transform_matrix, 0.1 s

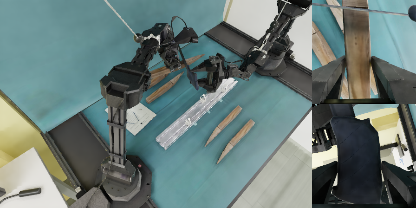R 102 23 182, 61 80 -2, -24 15 -96, 47. L 214 34 158, -10 -22 -97, -92 38 1, 27. Camera -211 496 792, 42 -37 -83, -66 -75 0
right matrix: 0.760 -0.236 0.606 0.102 -0.587 0.150 0.795 0.023 -0.279 -0.960 -0.024 0.182; gripper: 0.047
left matrix: -0.370 -0.923 -0.104 0.214 -0.897 0.384 -0.221 0.034 0.244 0.011 -0.970 0.158; gripper: 0.027

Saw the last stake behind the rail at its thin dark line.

right matrix: 0.793 -0.242 0.559 0.074 -0.549 0.113 0.828 0.025 -0.264 -0.964 -0.044 0.172; gripper: 0.003
left matrix: -0.368 -0.923 -0.111 0.213 -0.893 0.384 -0.235 0.033 0.260 0.012 -0.966 0.158; gripper: 0.000
